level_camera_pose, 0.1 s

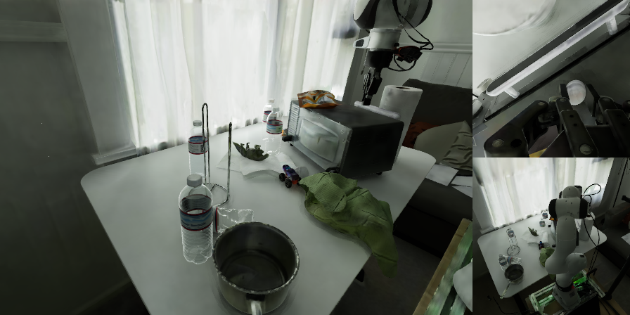R 473 180 830, -1 100 -1, -28 -1 -96, 26. Camera 419, 1 45 89, 100 -3 0
R618545458499600499472499404026

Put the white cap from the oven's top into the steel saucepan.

R611535448500600500471500404000
